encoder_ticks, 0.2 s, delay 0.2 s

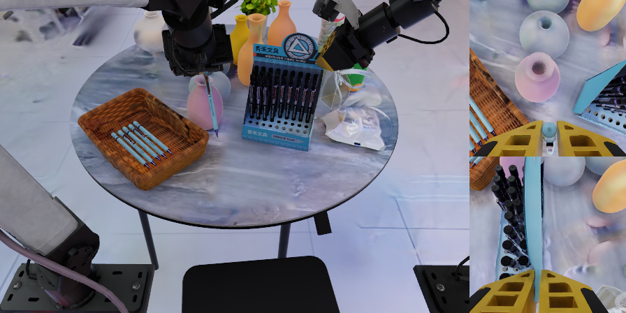R joints 19 96 77 -37 -33 -46, 365 -87 174, 26 66 -70, 95 -29 7, 1. L joints -39 82 68 -43 -22 -40, 321 132 187, 63 -2 -77, 10 -99 11, 8. Camera -202 71 493, 70 1 -71, 1 -100 -1
2264,3145,2921,1624,1677,1530,1,1607,2984,2823,1559,1797,1587,8

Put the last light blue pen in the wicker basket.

2267,3147,2922,1620,1694,1536,0,1749,3048,2937,1432,1928,1559,3
